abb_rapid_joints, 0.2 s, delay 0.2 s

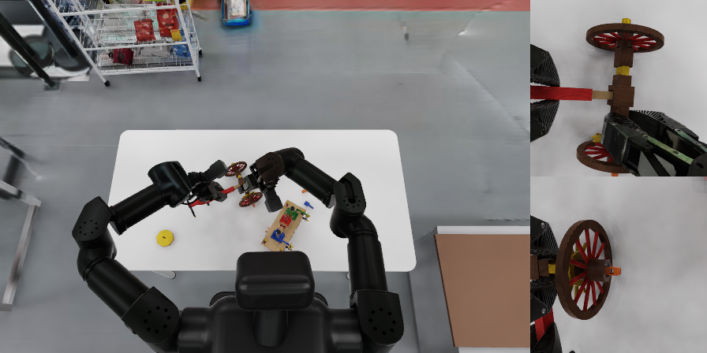R joints -76 -4 87 -51 66 -57 26, 495 95 55, 11 33 -94, -49 84 24, 21. L joints -78 54 -96 -100 62 47 -15, 476 183 56, 21 -36 -91, -85 -52 1, 14. Camera 29 1 1346, 37 1 -93, 1 -100 -1
T_ROB_R: MoveAbsJ [-75.7,-3.8,86.9,-51.2,66.2,-56.7,26.4], vmax, fine, tool0;
T_ROB_R: g_MoveTo 20.7;
T_ROB_L: MoveAbsJ [-77.8,53.9,-95.5,-99.5,62.1,47.1,-15.3], vmax, fine, tool0;
T_ROB_L: g_MoveTo 14.4;

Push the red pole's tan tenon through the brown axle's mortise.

T_ROB_R: MoveAbsJ [-75.8,-3.7,87.0,-50.7,66.6,-57.1,25.3], vmax, fine, tool0;
T_ROB_R: g_MoveTo 0.0;
T_ROB_L: MoveAbsJ [-75.5,55.9,-96.1,-98.7,59.2,38.9,-17.5], vmax, fine, tool0;
T_ROB_L: g_MoveTo 0.0;
